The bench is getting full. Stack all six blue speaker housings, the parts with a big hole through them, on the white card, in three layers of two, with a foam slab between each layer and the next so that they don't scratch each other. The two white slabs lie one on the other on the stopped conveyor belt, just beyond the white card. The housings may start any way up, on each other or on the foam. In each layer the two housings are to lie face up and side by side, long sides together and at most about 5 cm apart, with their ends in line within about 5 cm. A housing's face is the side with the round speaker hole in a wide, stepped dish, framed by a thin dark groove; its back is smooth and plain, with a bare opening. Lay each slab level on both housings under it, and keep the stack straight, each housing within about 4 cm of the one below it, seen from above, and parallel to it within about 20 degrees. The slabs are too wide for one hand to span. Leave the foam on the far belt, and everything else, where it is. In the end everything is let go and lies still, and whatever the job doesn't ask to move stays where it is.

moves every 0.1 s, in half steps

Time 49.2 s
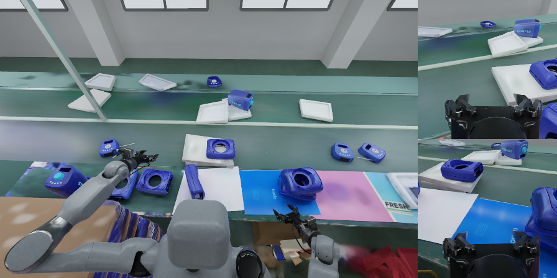C550 R601753336473558577594501533088e588724195 L409715406523557579596501471089e360657262

R488500509502496494480
R477502515505490488480
R443504535511478477485e518472505
R422506549515470469500e531468515
R393512561520462461500
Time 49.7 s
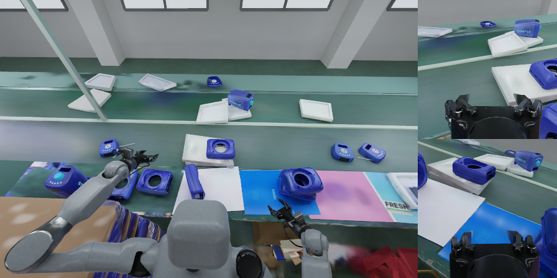C550 R590754345472556578586479547069e593721198 L409715406523557579596501471089e360657262

R381510569526458459500
R369508572530456463500
R371508574535458466500
R371510572537458472500
R373510572537458476500
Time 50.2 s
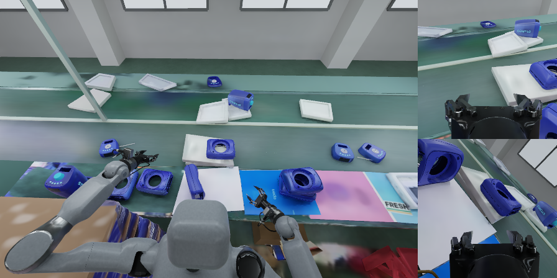C550 R563756362460544581555441559069e605720211 L409715406523557579596501471089e360657262

R377510572539460480500
R379512571541460482500
R381516571541460484500
R385518571543458484500
R387520567543454484500
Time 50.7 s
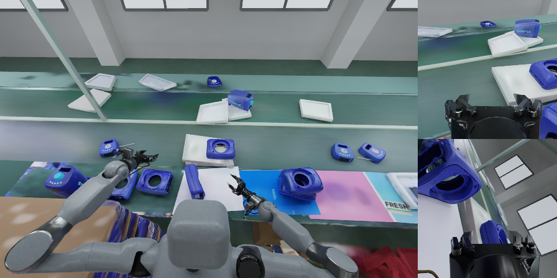C550 R528756383434516573522411540069e623703262 L409715406523557579596501471089e360657262

R389524565543454482500
R384526553541450484500
R382522543541448486500
R397512533538454490500
R407508522532458493500
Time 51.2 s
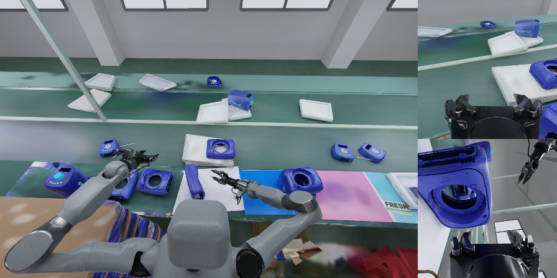C550 R498759392409503540501400509069e608691313 L409715406523557579596501471089e360657262

R439506515522472495500
R460502512514482497500
R484504505506492500500
R494500502
hold
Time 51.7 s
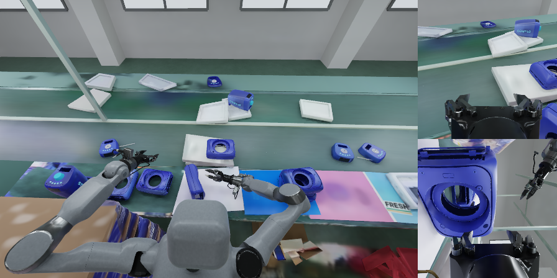C550 R490759394405501530499400500069e601694322 L409715406523557579596501471089e360657262

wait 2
R492500496
R482502493
R457502482500500502500
R439500477
R424500467500500504500
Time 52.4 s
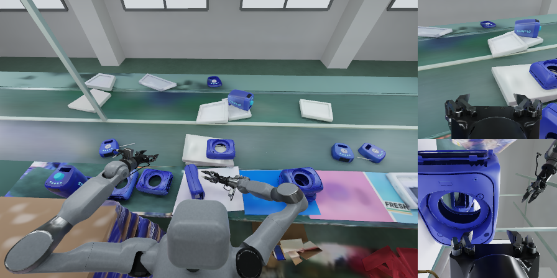C550 R482760391405500531499400499069e599695324 L409715406523557579596501471089e360657262

R421498469
R429500469
R443496477
R465500486
R478500491
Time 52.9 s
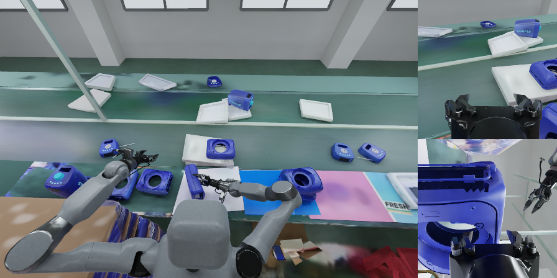C550 R469760386405499531500400499069e595697328 L409715406523557579596501471089e360657262

R490500496
R494498498
hold
hold
R498500498500500500460
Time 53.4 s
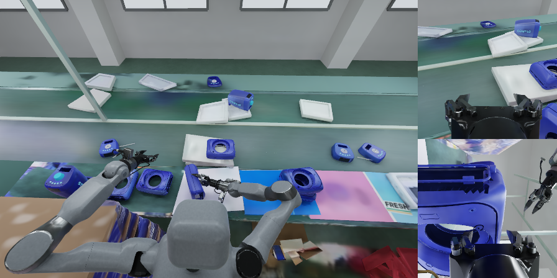C550 R468759386405499531500400499064e595697328 L409715406523557579596501471089e360657262

R498500498500500500460
R498500498500500500460
R498500500500500500474
R498498500500500500481
R500498500500500500481
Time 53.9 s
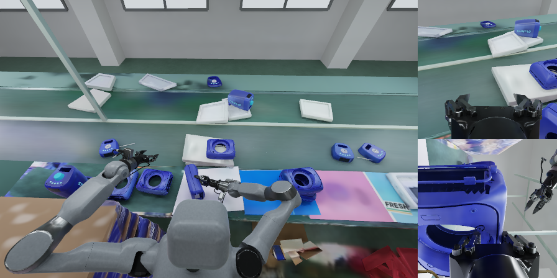C550 R468760385405500531500400500034e595697328 L409715406523557579596501471089e360657262

R500498500500500500481
R502492500
R502484500
R514476501504502490490
R526470503505502480490
R544472504508504464490
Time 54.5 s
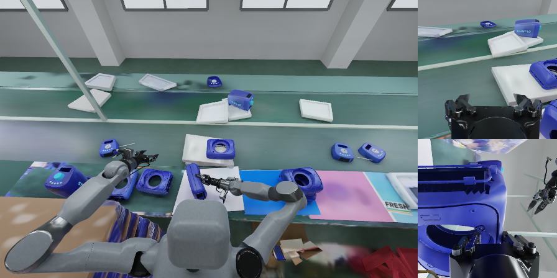C550 R472757386406511532488401498034e599690323 L409715406523557579596501471089e360657262

R556480502510506454490
R566482501512508447490
R568490499513508441490
R564496497513506441490
R560502497514506443490
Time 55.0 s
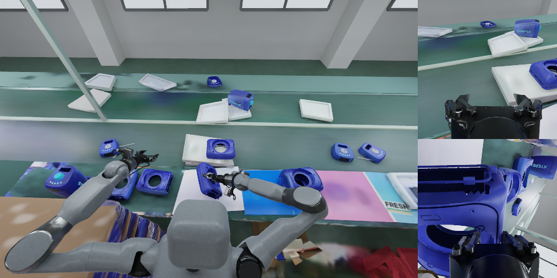C550 R489757386425552541440420491034e603669309 L409715406523557579596501471089e360657262

R556520500513508441490
R550530500513508437490
R544546498513506433490
R542554500513506433490
R536562496513506435490
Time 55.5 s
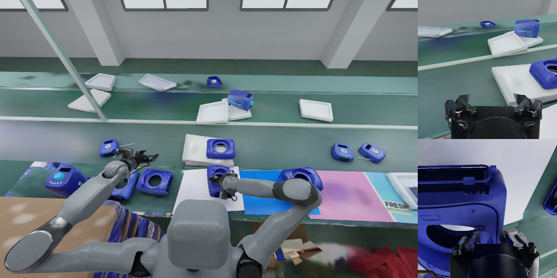C550 R501768386464577552408463491034e591654312 L409715406523557579596501471089e360657262

R530562499511506439490
R522560497508504454490
R516554499507504468490
R512536503503502482490
R504522504502500492490
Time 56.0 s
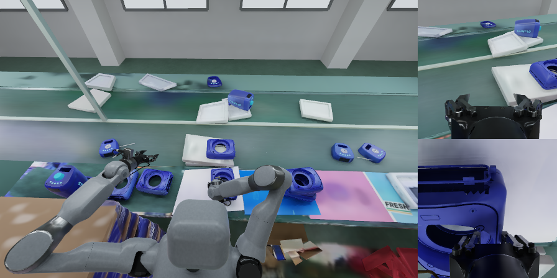C550 R506782385495581558400499493034e566651327 L409715406523557579596501471089e360657262

R506506508
R506502504e506508504
R506500504e510506500
R502500504
R502498504
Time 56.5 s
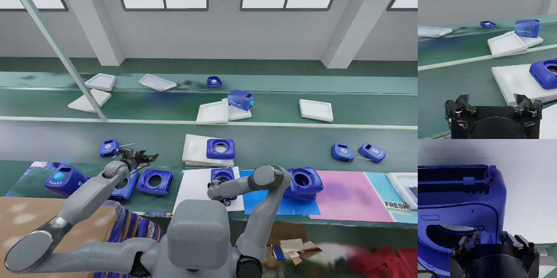C550 R507783386496581559400500493034e566652329 L409715406523557579596501471089e360657262

R504498504
R504498504
R502498502
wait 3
R500504502
R500510502
R500522500
R500532498
R500534496e505532520
R502532498e509534518
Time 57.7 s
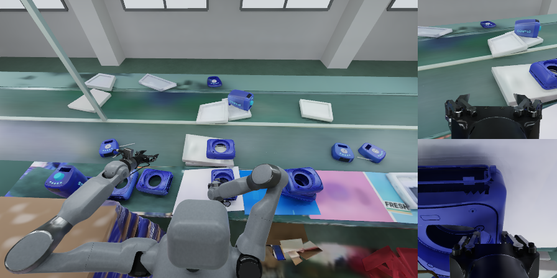C550 R507788387497581559400501493034e566656331 L409715406523557579596501471089e360657262

R500522498
R498512498
R500508496
R500508496
R500508496
R500508496
R500508494
R502508494
R502508494
R502508494
R502508494
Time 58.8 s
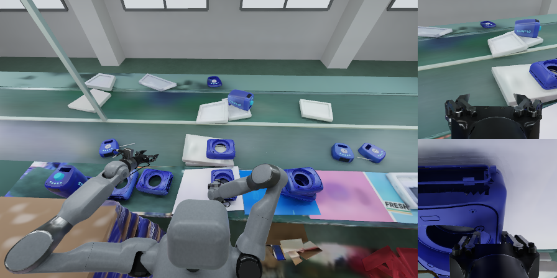C550 R507789387496580560400500494034e566658333 L409715406523557579596501471089e360657262

R502508494
R502508494
R502508494
R502508494
R502506494498500500535
R502506494498500500535
R502496496498500500529
R500484498498500500511
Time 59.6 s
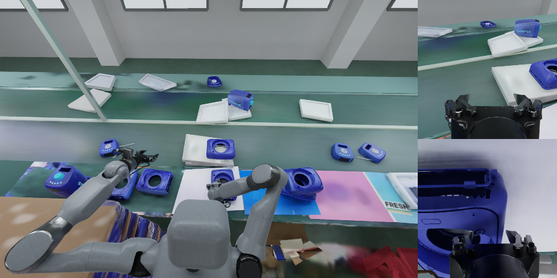C550 R507790386496581558400500493066e567658332 L409715406523557579596501471089e360657262

R500460502
R496442504e529474469
R497426512e532470463
R495422518
R492426546
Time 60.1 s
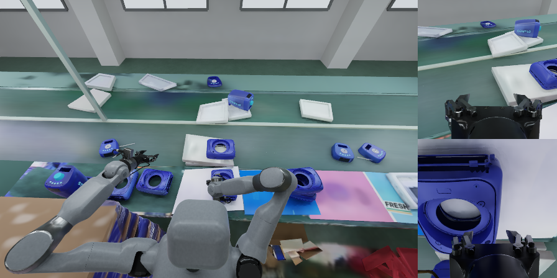C550 R507776388496582557400501493067e571652326 L409715406523557579596501471089e360657262

R491434570500504502500
R492446600498506502500
R487452623498506502500
R488460637498506500500
R486462641498506500500
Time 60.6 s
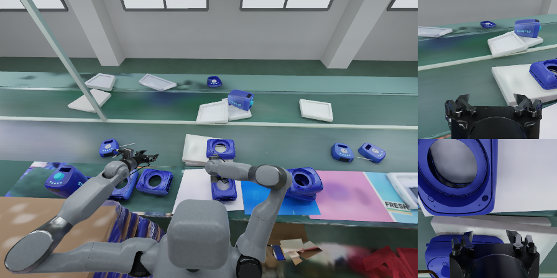C550 R505766411498584554400501496067e567652327 L409715406523557579596501471089e360657262

R488460645498508502500e464544546
R488458645498508502500e462554550
R490460645498508502500
R488460645498506502500
R492462632500506502500
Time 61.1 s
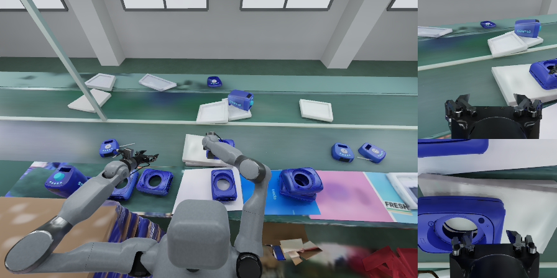C550 R501758447501586550400501500067e552665340 L409715406523557579596501471089e360657262

R495464618500508502500e428572541
R496472582500506502500e447564530
R498482556500506504500
R501488528
R499492512
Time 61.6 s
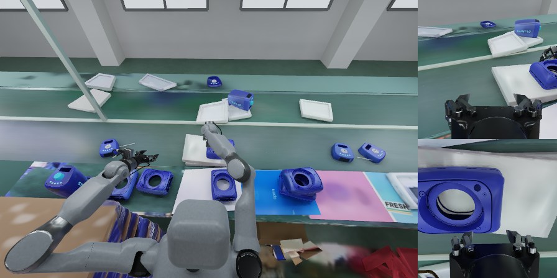C550 R501754463502587550400501503067e540676346 L409715406523557579596501471089e360657262

R498496502
R496498500
R496498498
R496498498
hold
hold
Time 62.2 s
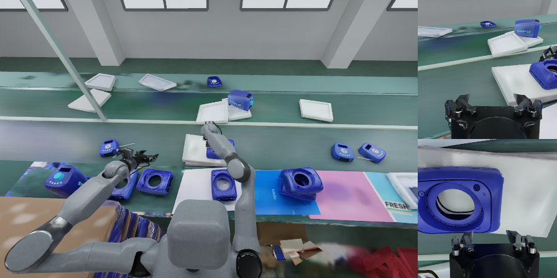C550 R500754462502587550400500503067e540676346 L409715406523557579596501471089e360657262

hold
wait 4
R502506502500500500519
R502514502500500500519
R502534500500500500514
R502552498
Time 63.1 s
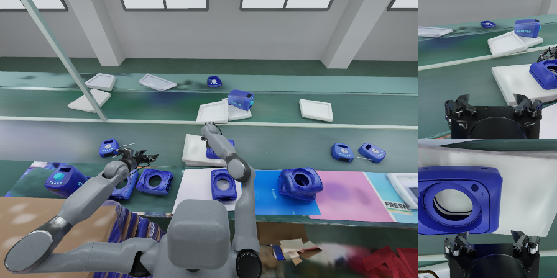C550 R500755463501586550400499503085e540677347 L409715406523557579596501471089e360657262

R504568496
R504574498
R504574498e508546510
R502572496e508548510
R498558496
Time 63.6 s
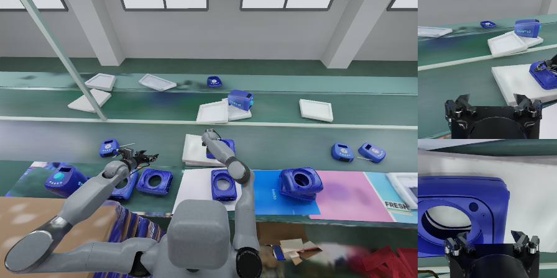C550 R500772463502586550400500503086e542686349 L409715406523557579596501471089e360657262

R500546498
R502528500
R502520498
R500510498
R500508498
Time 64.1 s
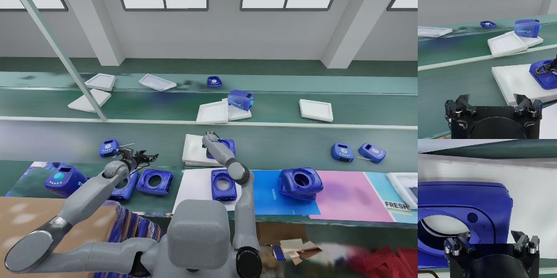C550 R500778463501587550400499504086e542689349 L409715406523557579596501471089e360657262

R500506498
R500506500
R500506500
R500506498
R500504498
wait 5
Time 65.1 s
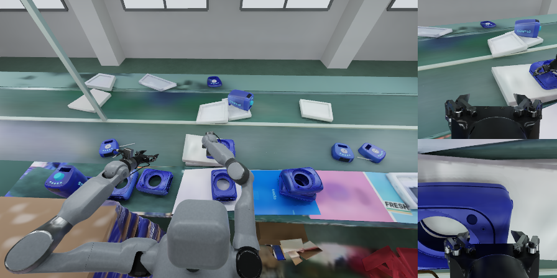C550 R500778463501587550400500503086e541689349 L409715406523557579596501471089e360657262

R500500500500500500460
R500500500500500500460
R502500500500500500460
R502500500500500500474
R504500500500502500479
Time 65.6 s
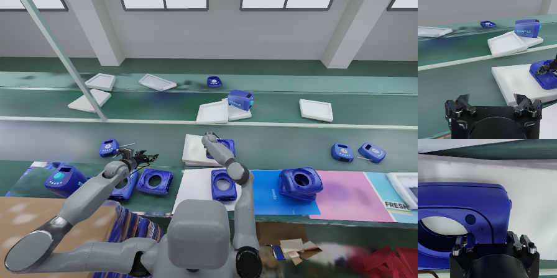C550 R499778462501587550400500503053e541689349 L409715406523557579596501471089e360657262

R504500500500502500479
R504500500500500500479
R502490498
R500482496
R495460478500490500490
